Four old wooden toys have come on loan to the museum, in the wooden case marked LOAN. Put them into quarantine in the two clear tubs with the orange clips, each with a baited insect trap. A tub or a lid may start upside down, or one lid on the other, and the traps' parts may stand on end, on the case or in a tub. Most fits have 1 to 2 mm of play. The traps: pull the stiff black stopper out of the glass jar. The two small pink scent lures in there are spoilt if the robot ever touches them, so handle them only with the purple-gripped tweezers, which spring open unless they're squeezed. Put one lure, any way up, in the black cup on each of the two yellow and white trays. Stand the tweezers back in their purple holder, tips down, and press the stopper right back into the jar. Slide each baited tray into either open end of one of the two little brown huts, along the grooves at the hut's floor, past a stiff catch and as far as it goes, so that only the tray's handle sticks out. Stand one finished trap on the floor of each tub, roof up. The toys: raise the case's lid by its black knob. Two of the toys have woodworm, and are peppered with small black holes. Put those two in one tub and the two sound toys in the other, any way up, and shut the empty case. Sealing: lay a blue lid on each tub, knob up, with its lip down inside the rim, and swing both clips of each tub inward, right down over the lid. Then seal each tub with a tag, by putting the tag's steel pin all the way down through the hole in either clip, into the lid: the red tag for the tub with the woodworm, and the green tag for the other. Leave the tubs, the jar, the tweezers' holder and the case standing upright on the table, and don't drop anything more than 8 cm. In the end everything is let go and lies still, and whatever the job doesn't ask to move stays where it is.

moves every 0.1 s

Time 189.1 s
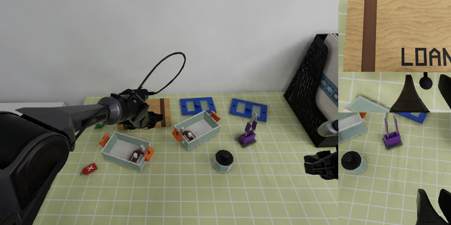C548 R581603308495582557600500508021 L474630362499589546600498505037

hold
hold
L500500500500500500472
L500500500500500500472
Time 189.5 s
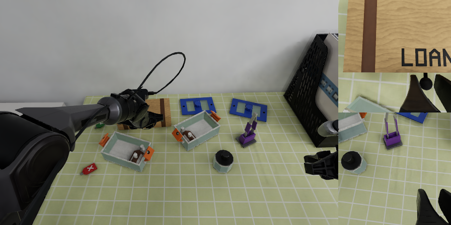C548 R581603308495582557600500508021 L474630362499589546600498505020

L500500500500500500484
L500500500500500500493
L500500500500500500493
L500500500500500500494
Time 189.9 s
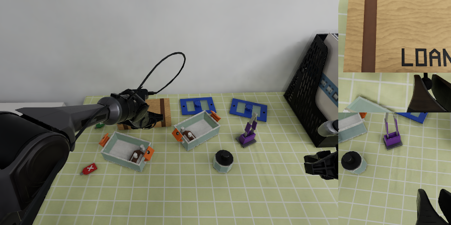C548 R581603308495582557600500508021 L474630362499589546600498505016

hold
hold
L501493500502501501490
L501486501504501501490
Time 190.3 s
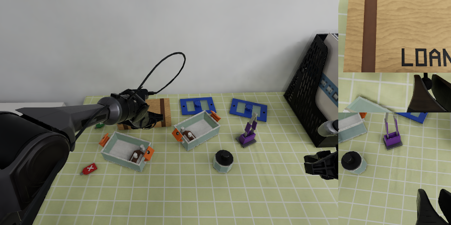C548 R581603308495582557600500508021 L474630362499589547600498505016

L500475504506500501490
L500465508509500501490
L498459515511500501490
L497457521512500501490
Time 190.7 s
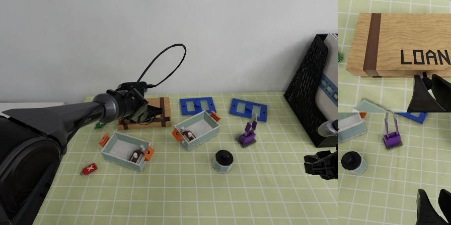C548 R581603308495582557600500508021 L474621365498584554600498505016

L497458527512500501490
L497460530512500501490
L497466534512500501490
L497472536511500501490
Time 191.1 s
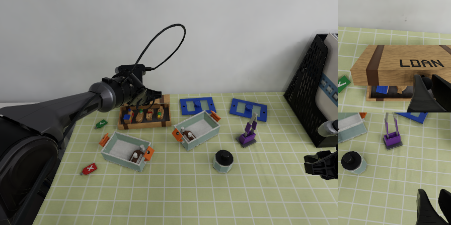C548 R581603308495582557600500508021 L474610375498576565600498505015

L498478537511500501490
L498483535510501501490
L499489528508501501490
L499493523507501501490
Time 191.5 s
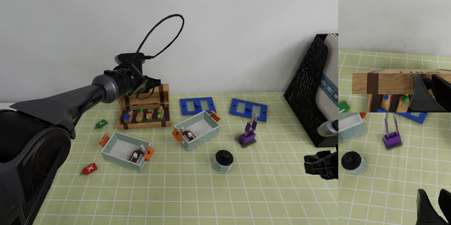C548 R581603308495582557600500508021 L473605386497569572600498505015

L500495520506500501490
L500496517505501501490
L500497514504501500490
L500498511503501500490
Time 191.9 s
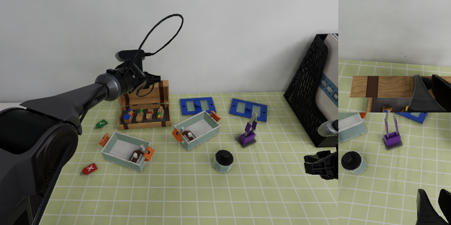C548 R581603308495582557600500508021 L473605391497566575600498505015

L501498509503500500490
L501498509503500500490
L500499509503500500490
L500499510503500500490
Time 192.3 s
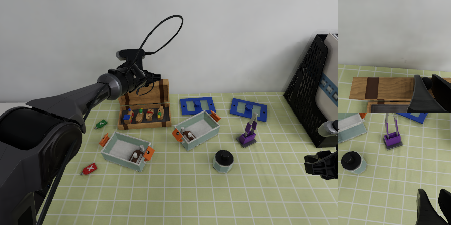C548 R581603308495582557600500508021 L472605394497564577600499505015

L501499507
L501499503
hold
hold
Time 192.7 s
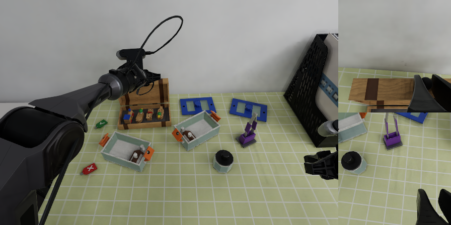C548 R581603308495582557600500508021 L472605396497563578600499505015

hold
hold
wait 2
L501499500500500500523
L500499500500500500523
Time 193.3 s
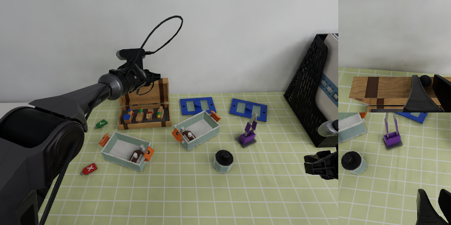C548 R581603308495582557600500508021 L472605396497562578600499505028

L500499500500500500516
hold
hold
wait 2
L501487490
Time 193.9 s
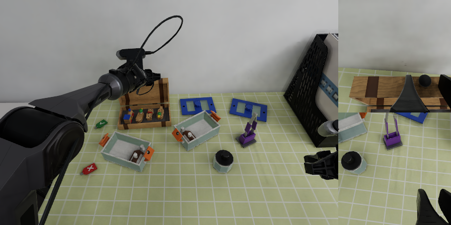C548 R581603308495582557600500508021 L472605396497562578600498505037

L503476480
L506475472496501500500
L510481468491501501500
L514508472486502501500
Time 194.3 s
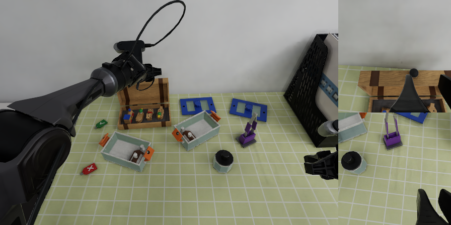C548 R581603308495582557600500508021 L475597389498565576600498504037

L516529477483502501500
L518540482482503500500
L512532488487502500500
L513534488487502500500
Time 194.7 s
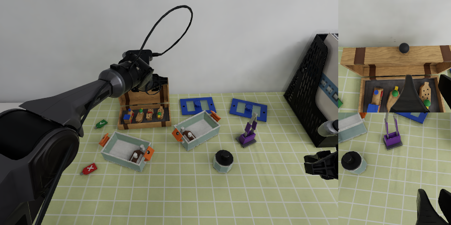C548 R581603308495582557600500508021 L479605384500576565600498502037

L514536487486502500500
L516539486485502501500
L513532487487502501500
L512528488488501501500
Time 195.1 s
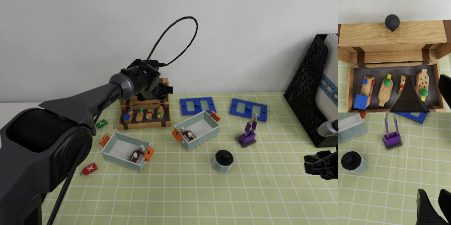C548 R581603308495582557600500508021 L483615381501584555600498500037

L510524490490501500500
L509523490491501500500
L508521491492502500500
L507518492492501501500
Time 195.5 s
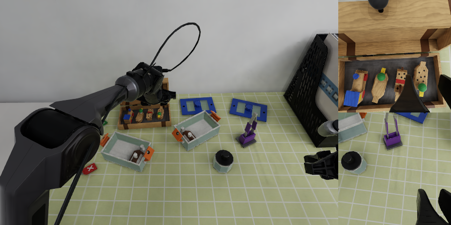C548 R581603308495582557600500508021 L486621379502587548600498499037

L506515493493501501500
L505514492494501501500
L505513492495501500500
L505513493495501500500
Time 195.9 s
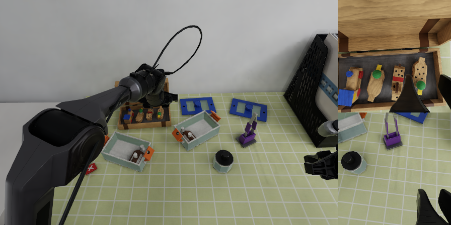C548 R581603308495582557600500508021 L487624378502589545600498499037

L505514493494501500500
L504511494495501501500
L503508494496501501500
L502506495
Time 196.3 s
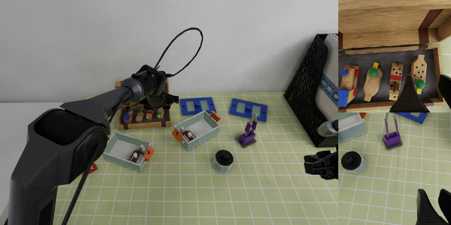C548 R581603308495582557600500508021 L488626377502591542600498498037

L501505496
L501505496
L501505496
L501504496
